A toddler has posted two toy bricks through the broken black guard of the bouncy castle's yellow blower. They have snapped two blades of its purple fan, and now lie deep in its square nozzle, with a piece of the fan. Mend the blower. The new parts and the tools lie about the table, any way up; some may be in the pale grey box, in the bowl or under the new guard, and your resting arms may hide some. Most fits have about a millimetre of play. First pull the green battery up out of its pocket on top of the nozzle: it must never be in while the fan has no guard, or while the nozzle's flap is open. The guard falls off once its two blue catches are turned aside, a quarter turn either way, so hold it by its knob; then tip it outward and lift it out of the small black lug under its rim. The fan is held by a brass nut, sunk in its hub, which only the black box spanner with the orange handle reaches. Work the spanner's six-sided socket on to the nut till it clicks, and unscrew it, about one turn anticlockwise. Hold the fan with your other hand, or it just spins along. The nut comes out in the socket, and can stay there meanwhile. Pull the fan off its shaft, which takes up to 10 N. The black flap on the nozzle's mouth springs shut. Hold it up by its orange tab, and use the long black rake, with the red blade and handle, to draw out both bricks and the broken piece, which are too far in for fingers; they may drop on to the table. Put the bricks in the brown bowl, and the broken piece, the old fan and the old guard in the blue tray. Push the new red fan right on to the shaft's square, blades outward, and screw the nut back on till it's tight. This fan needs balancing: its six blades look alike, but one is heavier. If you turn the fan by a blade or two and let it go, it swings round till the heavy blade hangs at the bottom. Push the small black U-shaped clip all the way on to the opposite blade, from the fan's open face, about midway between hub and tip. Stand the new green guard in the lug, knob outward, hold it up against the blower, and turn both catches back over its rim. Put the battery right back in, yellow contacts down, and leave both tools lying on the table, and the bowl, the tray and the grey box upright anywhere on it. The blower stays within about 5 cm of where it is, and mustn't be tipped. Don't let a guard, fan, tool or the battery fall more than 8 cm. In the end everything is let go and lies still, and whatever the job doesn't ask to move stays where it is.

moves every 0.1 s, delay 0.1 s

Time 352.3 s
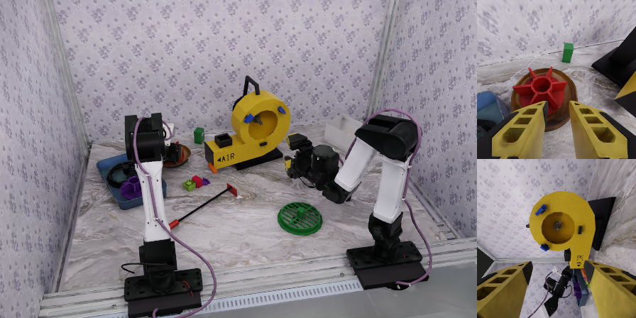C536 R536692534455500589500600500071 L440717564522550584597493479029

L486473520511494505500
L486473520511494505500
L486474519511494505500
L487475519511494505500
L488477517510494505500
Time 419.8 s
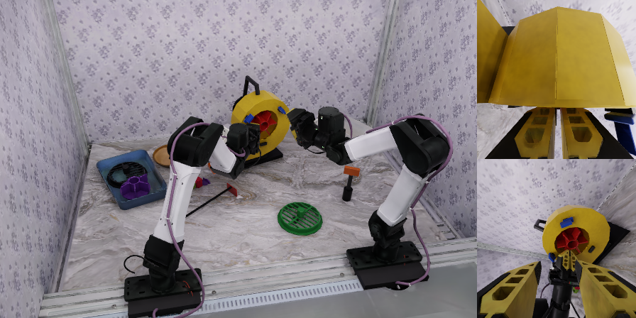C536 R540676546446515583539592509046 L514693564535502594501400502004

R514529480496480471500
R514526480497479472500
R512519481498478474500
R512512482500478475500
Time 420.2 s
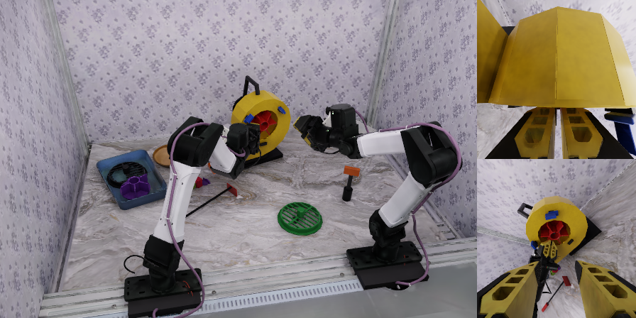C536 R547682542439532573559580514046 L514693564535502594501400502004

R512509482500478476500
R513510482500478475500
R514512481500478475500
R515514480499478475500
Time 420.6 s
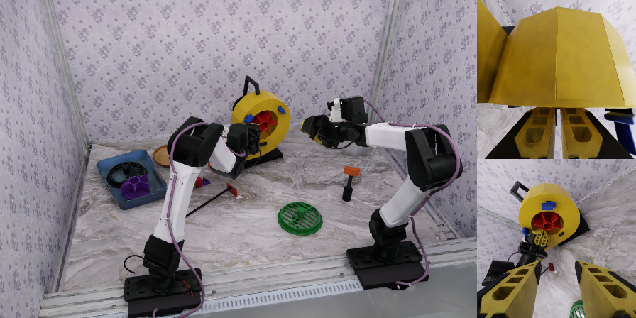C536 R552682540436545562571565526046 L514693564535502594501400502004

R516516480499478476500
R517517480498478476500
R517519481497478475500
R517522481496478475500
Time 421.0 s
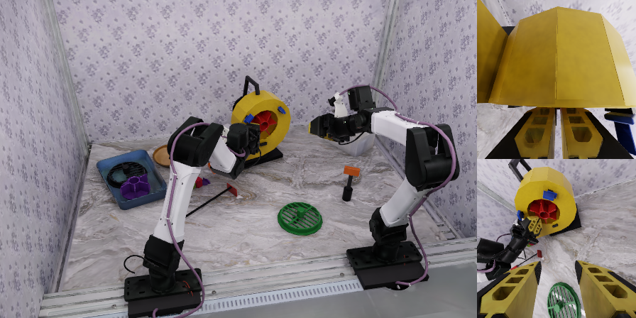C536 R558681537437557553578547541046 L514693564535502594501400502004

R518523480495479475500
R519522479495479475500
R520521479495479475500
R522521481495480475500
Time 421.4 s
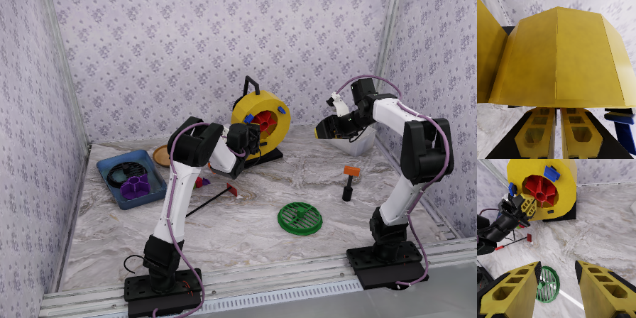C536 R563682534442570542577530556046 L514693564535502594501400502004

R524522481495481474500
R525522481495481474500
R526521481495481473500
R527520482495481473500
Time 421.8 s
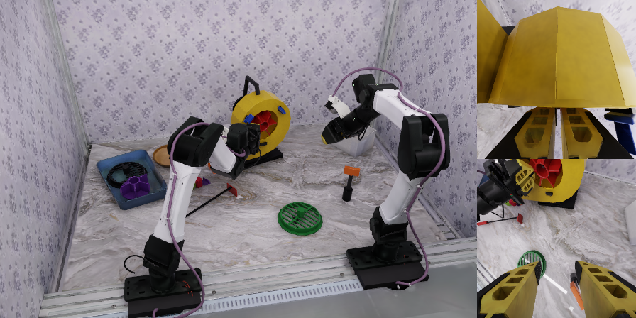C536 R569684531453581534571513569046 L514693564535502594501400502004

R528519482494481473500
R529519482494482473500
R529518482494482473500
R529518481494482473500
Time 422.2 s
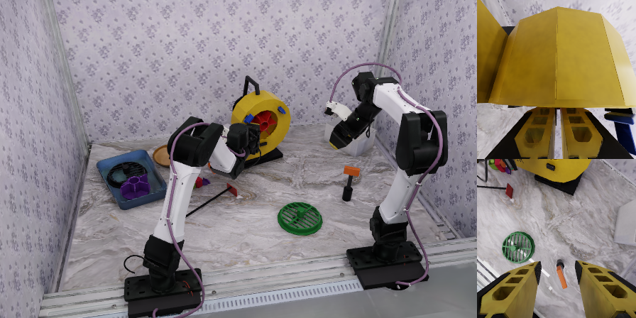C536 R576686528467590528560496580046 L514693564535502594501400502004

R528516482494482473500
R526515483493482475500
R521513486493486479500
R516515487493489483500
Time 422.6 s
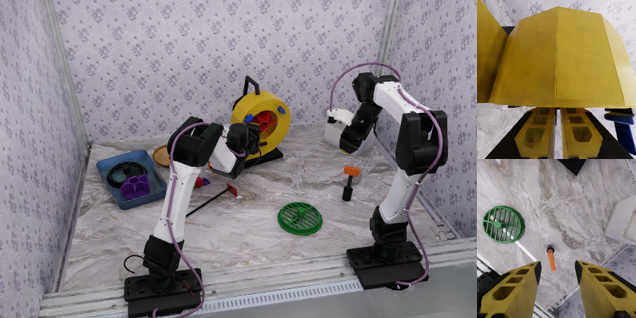C536 R583687526483595526546485587046 L514693564535502594501400502004

R512517488493491487500
R510519489493492489500
R510521488492493489500
R509524486492494489500
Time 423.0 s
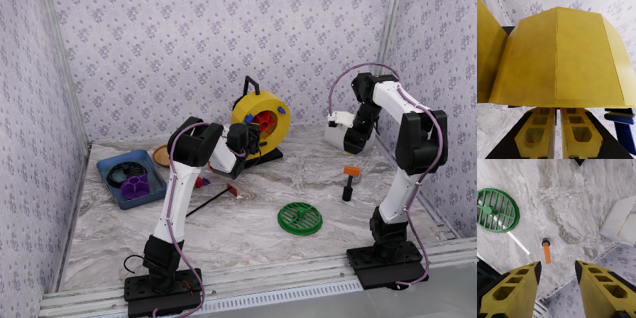C536 R585688526489596526539480590046 L514693564535502594501400502004

R509526485491494490500
R507523487492495491500
R506517490493496493500
R504515491494497494500
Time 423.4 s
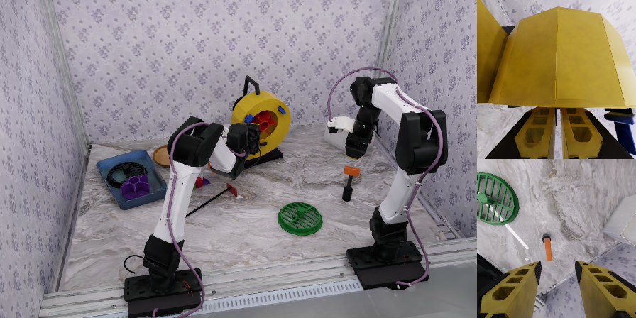C536 R587691524493597523535481592046 L514693564535502594501400502004

R503515491494498495500
R503515491494498495500
R503515491494498496500
R503515491494498496500
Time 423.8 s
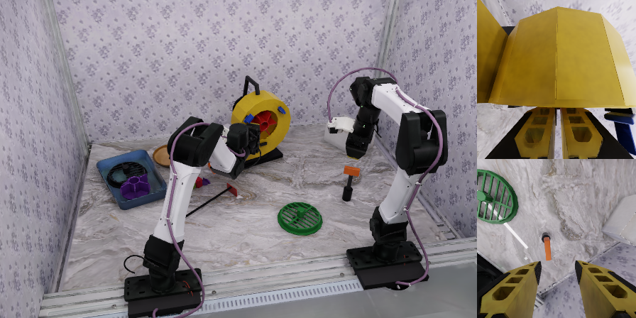C536 R587691524494597523534480592046 L514693564535502594501400502004

R502515491494498496500
R502514491494498496500
R502514491494498496500
R503514491494498496500
R502514491494498496500
R502514491494498496500
R502514491494499496500
R502514491494498496500
R502514491494498496500
R502514491494498496500
R502514491494498496500
R502514491494499496500
R502513492494499496500
R502509495496499497500
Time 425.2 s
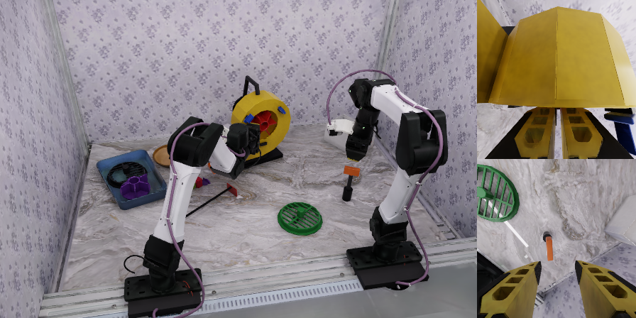C536 R587692523495598521533481593046 L514693564535502594501400502004

R502508496496500498500
R502508496496500498500
R502508496496500498500
R502508496496500498500
R502508496496500499500
R502508496496500499500
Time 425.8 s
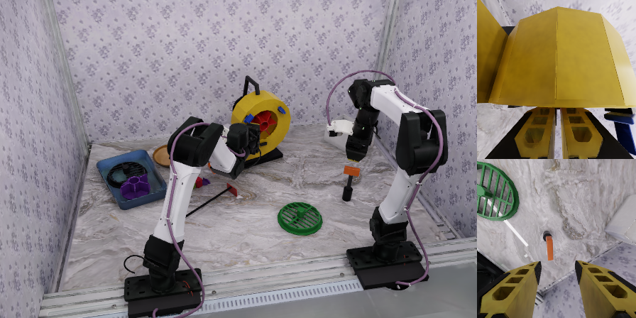C536 R587693523496598521533481593046 L514693564535502594501400502004

R501507496496500499500
R501505496497500499500
R501505496497500499500
R501504497
R501504497
R501504497
R501504497
R501504497
R501503497
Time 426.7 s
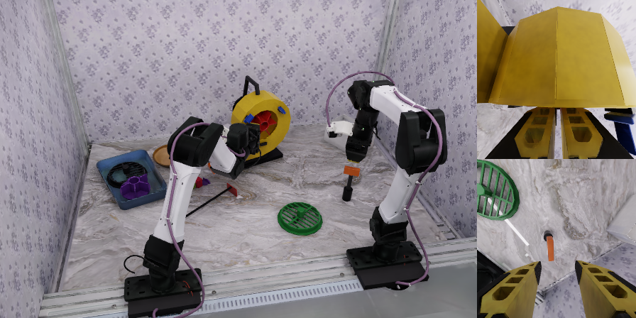C536 R587693523496598520533483593046 L514693564535502594501400502004

R501503497
R501513496494500498500
R501523495490499498500
R500530495486499497500
R500529495487499498500
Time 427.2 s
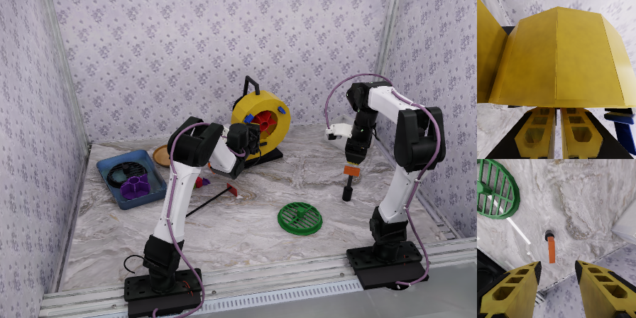C536 R587698522498599512533489594046 L514693564535502594501400502004

R500519496491500498500
R500514496493500499500
R500512497494500499500
R500513497493500499500
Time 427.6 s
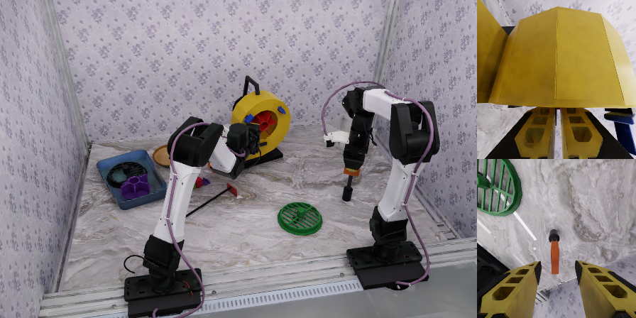C536 R587704522499600504532496595046 L514693564535502594501400502004

R500511497495500499500
R500510497495500499500
R500509497495500499500
R500512497494500499500
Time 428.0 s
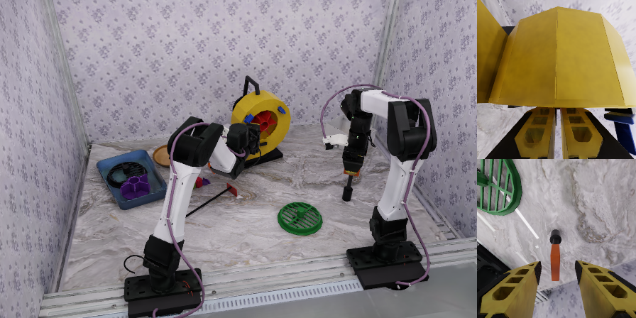C536 R587706522500600500532500595046 L514693564535502594501400502004

R500512497494500499500
R500508498496500499500
R500505498497500499500
R500503498
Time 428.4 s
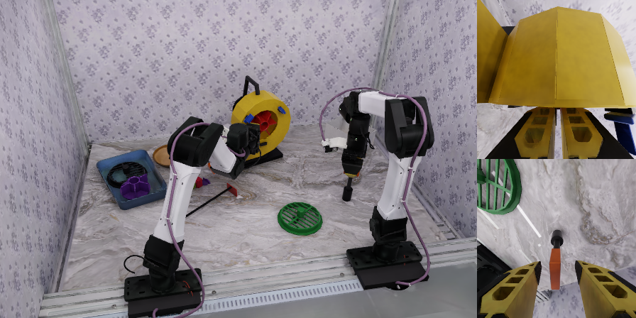C536 R587709522500600497532503595046 L514693564535502594501400502004

R500502498
R500502498
R500502498
R500502498
R500502498
R500502498
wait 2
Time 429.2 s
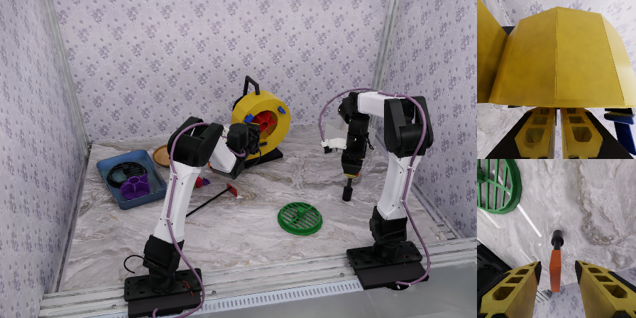C536 R587709521501600496532504595046 L514693564535502594501400502004

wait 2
R501500497
R502501495
R502501496
R502501496
R502500497
R502500497
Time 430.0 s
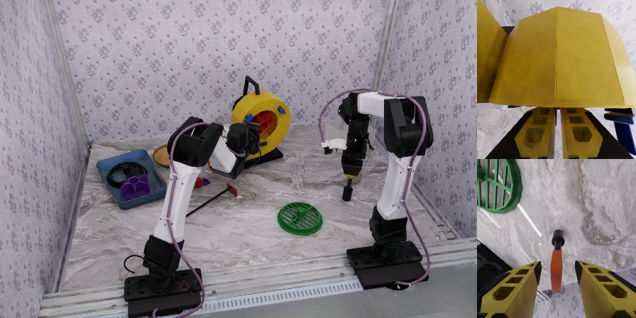C536 R587710521501600495532505595046 L514693564535502594501400502004

R502500497
R502500497
R502500497
R501499498
R500498499
R500498499
R500498499
R501498499
R501498500
R501498500
R500498500
R500498500
R500498500
R500498500
R500498500
R500498500
R500498500
R500498500
R500498500
R500498500
R500498500
R500498500500499500460
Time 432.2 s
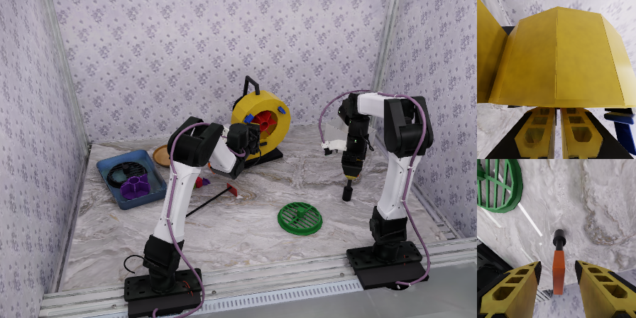C536 R587710520501600494532505595046 L514693564535502594501400502004

R500498500500499500460
R500499500500499500474
R500499499500499500488
R500499499500499500488
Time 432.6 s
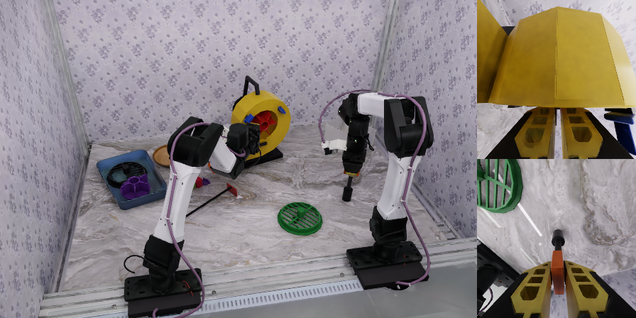C536 R587710520501600495532505595013 L514693564535502594501400502004

R500499499500499500488
R501479499
R501459499
R500460500
R499470501
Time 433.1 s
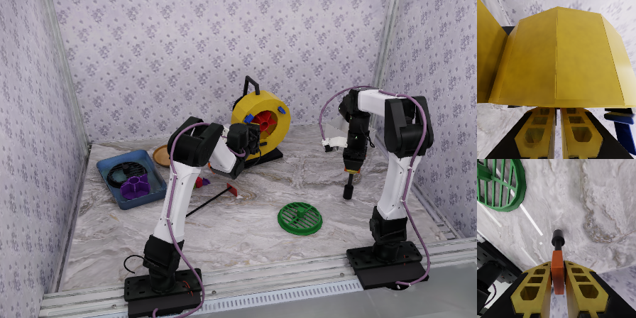C536 R587703522501600496532503595013 L514693564535502594501400502004

R501488495
R501495495497500500490
R500495498
R499495500
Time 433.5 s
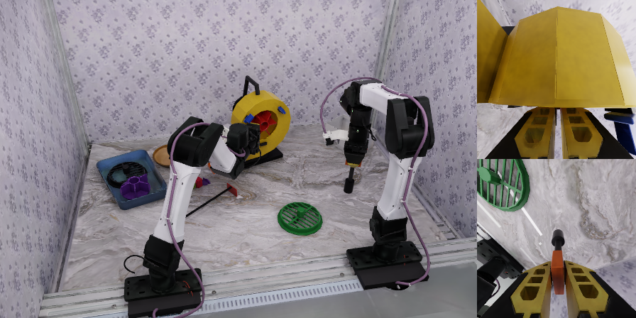C536 R587701520501600495532505595013 L514693564535502594501400502004

R499495501
R499495501
R500495501
R499495501
R499495501
R499495502
R499495502
R499495502
R499495502
R499495501
R499495502
R499497502
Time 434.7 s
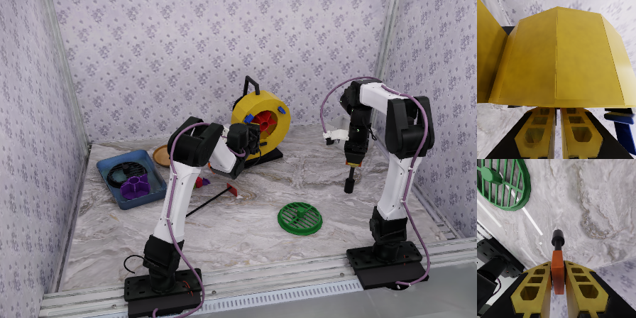C536 R587700520501600495532505595013 L514693564535502594501400502004

R499498501
R499498502
R499498502
R499498502
R499498502
R499498502
R499499502
hold
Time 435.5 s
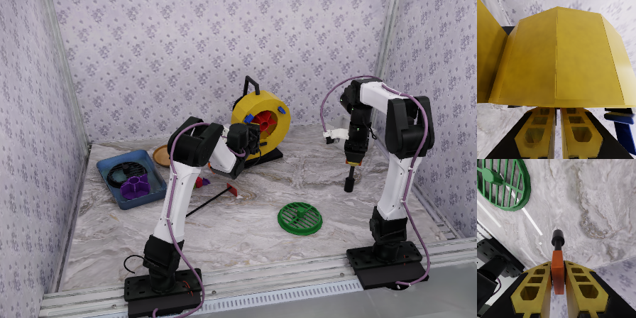C536 R587700520501600495531504595013 L514693564535502594501400502004

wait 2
R493500502507495500490
R486499503514491499490 L499501498
R481498505521488498490
R478497508525487498490
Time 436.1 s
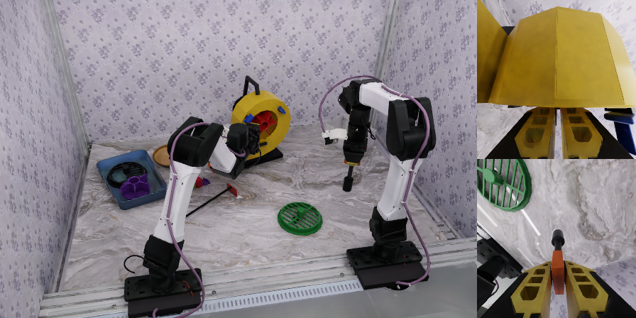C536 R584699519502600502525498597012 L514693564535502594501400502004

R479498515527488498490
R480499519528489497490
R479499522530489497490
R478497523531489498490
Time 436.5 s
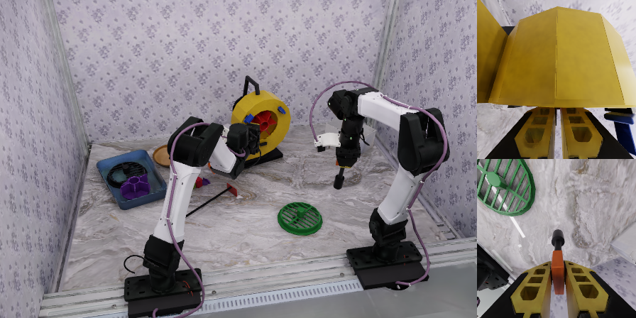C536 R577699517502597522509478597012 L514693564535502594501400502004

R478494525532489499490
R477492526533490500490
R476490527533490500490
R475488527534489501490
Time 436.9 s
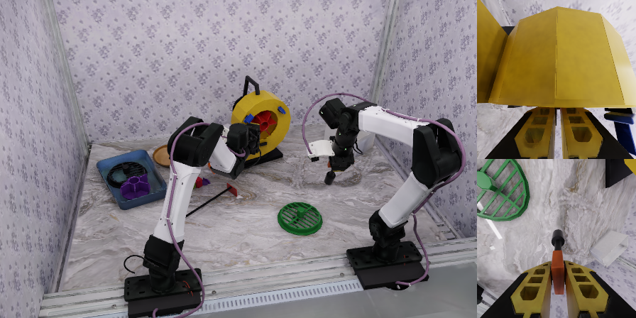C536 R571700518500590544494456590012 L514693564535502594501400502004

R474485527534489501490
R473483527535490502490
R472480527536490503490
R472478527536490504490
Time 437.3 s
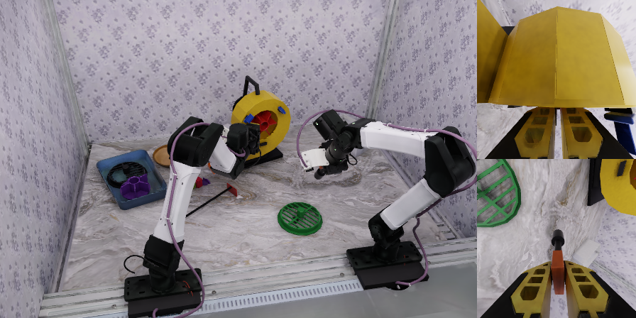C536 R564701520494578562479438576012 L514693564535502594501400502004

R472475526537490504490
R470472526537490505490
R469469524537489506490
R469466523538489508490
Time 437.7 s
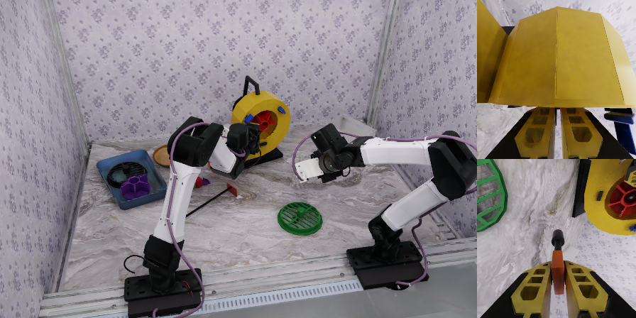C536 R558702522485563576465424555012 L514693564535502594501400502004

R470463522538489509490
R469461520538489509490
R469460519538489509490
R469460516537488510490
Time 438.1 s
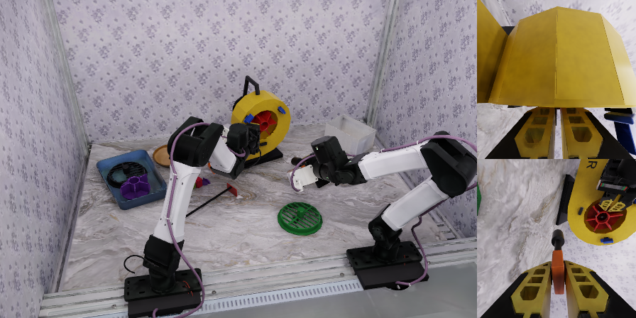C536 R550702525473544586456415529012 L514693564535502594501400502004

R469458515537488511490
R467453515538487512490
R469451517533489514490
R475451517528493514490
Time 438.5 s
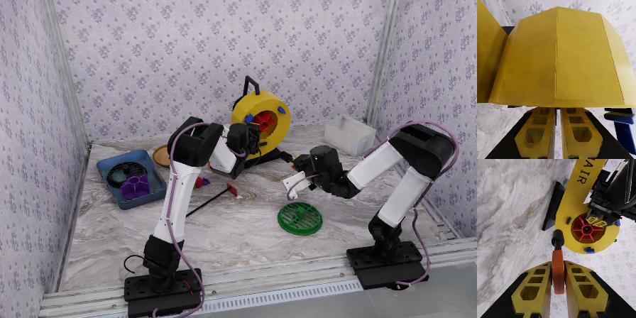C536 R542703529463527589451413506012 L514693564535502594501400502004

R481452515523495515490
R487451515519498516490
R489452516517499516490
R490456514515500515490
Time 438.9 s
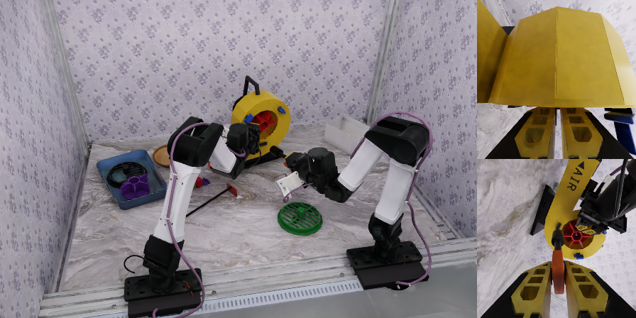C536 R537701533459518589452412496012 L514693564535502594501400502004

R492462512513500513490
R493465511512500512490
R493466512512500512490
R495467510512500512490
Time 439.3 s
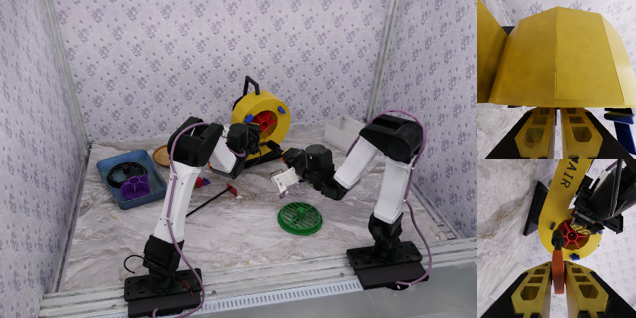C536 R535699535459516590453412494012 L514693564535502594501400502004

R496467507512500512490
R498467505511500513490
R498466504511500513490
R498467504511500513490
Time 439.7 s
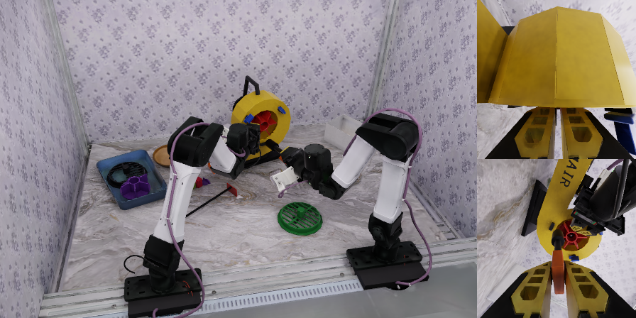C536 R535699536459515590452412493012 L514693564535502594501400502004

R499467504510500513490
R499468504510500512490
R499468504510500512490
R499468504510500512490
R499468504510500512490
R499468504510500512490
R499468504510500512490
R499469504510500512490
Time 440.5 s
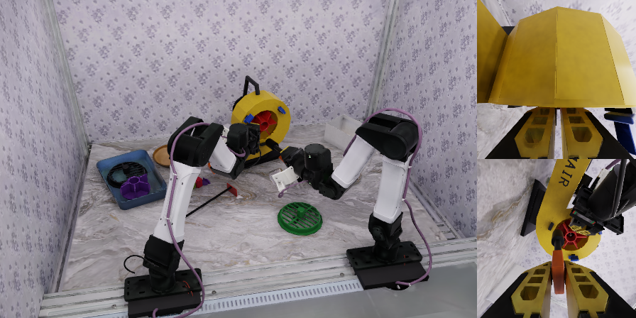C536 R535699536459514590454412492012 L514693564535502594501400502004

R498471503509500511490
R498475502508500510490
R498479501507500508490
R499480501506500508490
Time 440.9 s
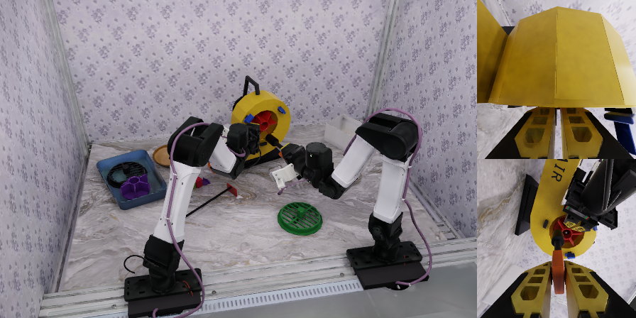C536 R535696537458510590456411490012 L514693564535502594501400502004

R499481501506500508490
R499481501506500508490
R499481501506500508490
R499481500506500508490
R499482500506500507490
R499483500505500507490
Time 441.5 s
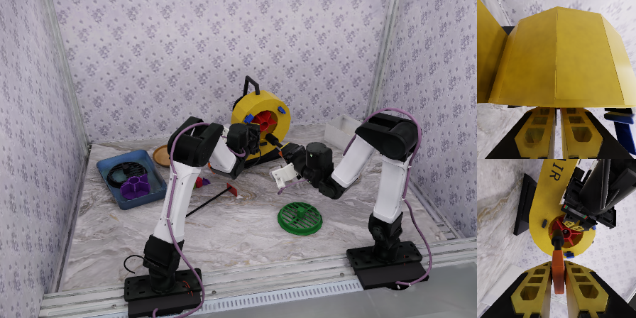C536 R535695537458509590457410489012 L514693564535502594501400502004

R499484500505500506490
R499485500505500506490
R499485500505500506490
R499485500505500506490
R499485500505500506490
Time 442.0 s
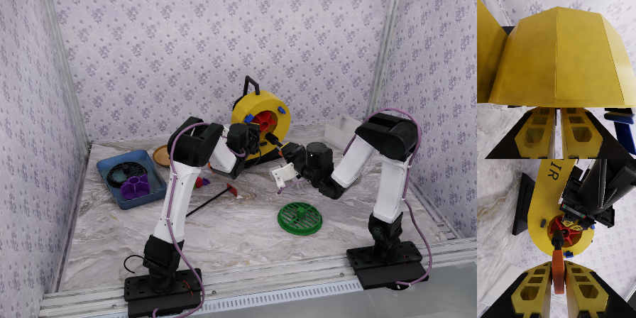C536 R534695537458508590458410489012 L514693564535502594501400502004

R499485500505500506490
R499486500504500505490
R500488500504500505490
R500489500503500505490
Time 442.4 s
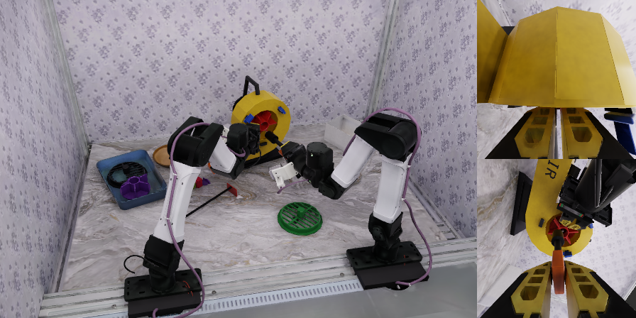C536 R534694537458507591459410488012 L514693564535502594501400502004

R500489500503500505490
R500489500503500504490
R500489500503500504490
R500489500503500504490
R500489500503500504490
R500489500503500504490
R500490500503500504490
R500491500503500504490
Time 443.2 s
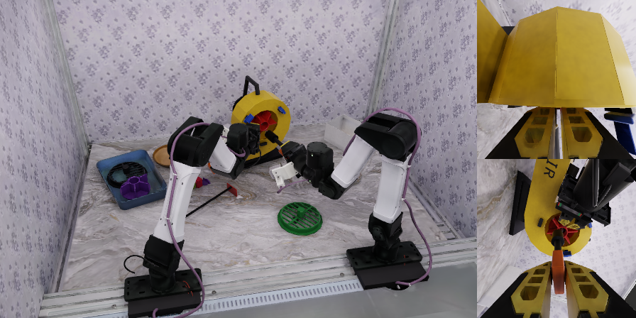C536 R534693537458505591460409487013 L514693564535502594501400502004

R500493500502500503490
R500496500
R500498500
hold
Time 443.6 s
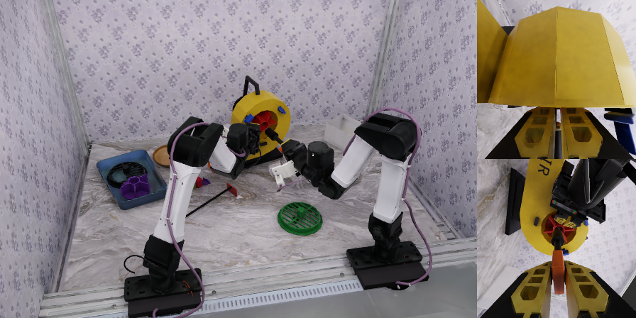C536 R534691537458503591462409485013 L514693564535502594501400502004

hold
R498498502
R497499505
R496499508
R495501509500501501490
R496503506
R496503505
